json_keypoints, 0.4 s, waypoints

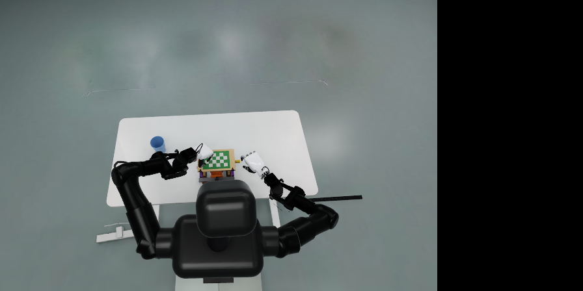R 425 -138 118, 18 68 -71, 84 27 48, 27, tips -45 123 184, -47 171 203, -49 123 148, -68 130 138, -88 137 128. L 410 55 174, -24 -20 -95, 78 -62 -7, 12, tips 36 116 189, 39 166 199, 43 125 148, 65 130 140, 85 134 133. Camera -90 -7 1309, 47 0 -88, -1 -100 0
{"right": {"points": [403.4, -219.9, 202.4, 406.0, -144.1, 106.5, 445.0, -131.5, 128.9], "thumb": [-44.7, 122.6, 183.6], "index": [-47.3, 170.9, 202.9], "middle": [-49.2, 123.4, 148.5], "ring": [-68.3, 130.0, 137.7], "little": [-87.5, 136.8, 127.8]}, "left": {"points": [438.5, 78.8, 288.1, 421.9, 45.1, 173.0, 397.2, 64.9, 175.1], "thumb": [36.3, 116.2, 188.7], "index": [39.1, 166.4, 199.2], "middle": [43.3, 125.0, 147.7], "ring": [64.6, 130.2, 140.5], "little": [85.4, 134.2, 133.0]}}

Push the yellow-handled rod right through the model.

{"right": {"points": [398.7, -217.2, 199.3, 398.2, -142.1, 102.0, 442.7, -127.7, 127.5], "thumb": [-44.6, 123.2, 183.3], "index": [-47.4, 169.7, 202.7]}, "left": {"points": [437.2, 80.1, 288.0, 421.2, 46.0, 173.0, 397.2, 65.1, 174.8], "thumb": [36.3, 115.7, 188.8], "index": [39.1, 166.8, 199.3]}}
